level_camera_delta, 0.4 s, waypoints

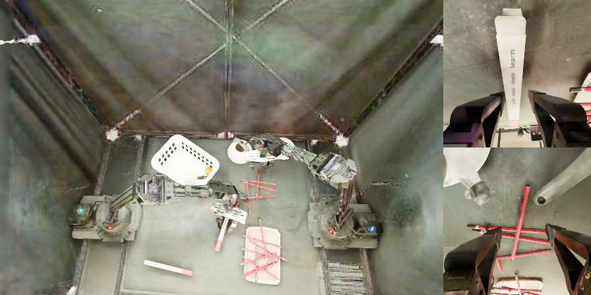R 180 1180 462, 1 98 -19, 100 0 4, 52. L 14 1204 194, -12 88 -45, 96 -2 -29, 31. Camera 1234, 0 90 44, 100 0 0

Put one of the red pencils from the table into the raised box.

R500501500499501499500 L494511501499501504499
